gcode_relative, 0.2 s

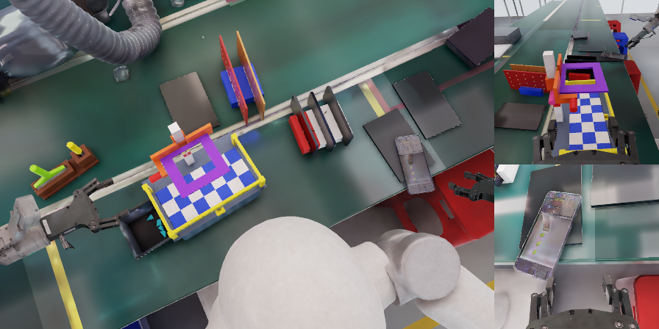R 72 -588 50, 71 23 -66, 10 -97 -23, 61. L 345 221 285, 11 -96 -26, -99 -11 1, 67. Camera 90 43 1037, 26 -12 -96, -42 -91 0

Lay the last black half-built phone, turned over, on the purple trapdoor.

T1 G91 G1 X-4.3 Y22.8 Z-10.5 A15.8 B-3.9 C-13.0 S61.6
T2 G91 G1 X0.0 Y0.0 Z0.0 A0.0 B0.0 C0.0 S67.5
